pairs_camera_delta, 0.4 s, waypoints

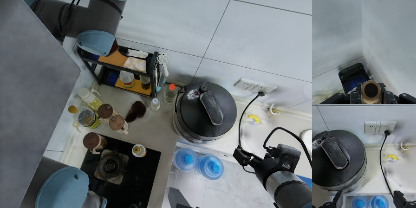R 325 163 570, 14 -16 98, 96 27 -10, 87. L -220 -310 635, -44 -14 89, 68 -70 22, 33. Camera 1020, 0 -31 -95

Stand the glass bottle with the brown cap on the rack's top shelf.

L: position x=-1 y=+3 z=+12 rotation rx=-0.2 ry=-0.2 rz=-0.2 grip=-33
